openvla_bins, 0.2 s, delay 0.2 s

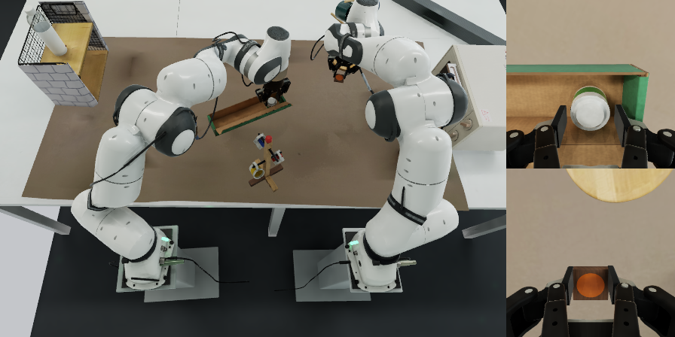R 362 -390 1290, -1 41 91, 98 19 -8, 39. L 75 -273 1246, 0 40 92, 91 -39 17, 53. Camera 1079, 0 -40 -92

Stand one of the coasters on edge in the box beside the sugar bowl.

128 128 128 128 128 128 0 128 128 128 128 128 128 153
